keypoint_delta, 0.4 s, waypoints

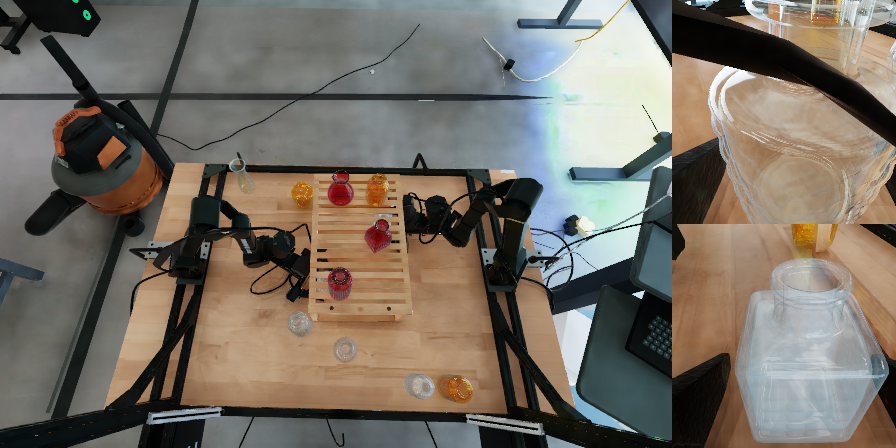R 147 898 411, -92 35 20, 22 0 98, 79. L -25 896 208, 83 27 -48, -50 0 -86, 79. Camera 927, 0 91 42, 100 0 0

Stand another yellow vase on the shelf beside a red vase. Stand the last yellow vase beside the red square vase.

R588400455509522490508524499 L414421534498501496502502503
